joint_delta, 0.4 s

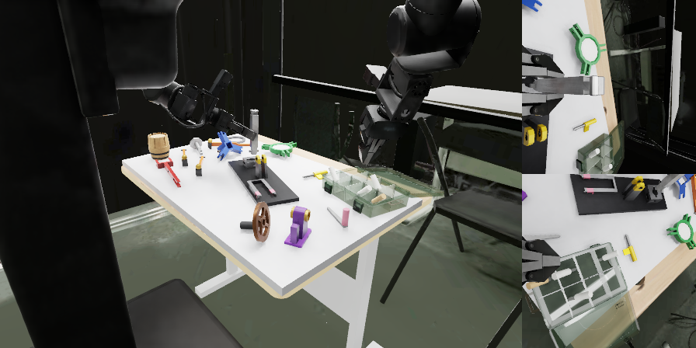R joints 74 -116 -31 -105 -68 15 16, 364 -296 138, 14 40 -91, 85 -52 -10, 0. L joints 157 129 90 -113 50 -11 51, 312 74 117, 79 -31 -52, -33 -94 6, 20. Camera -279 -695 402, 59 71 -40, 77 -64 0

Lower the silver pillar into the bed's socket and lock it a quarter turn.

L500505490512465510515480
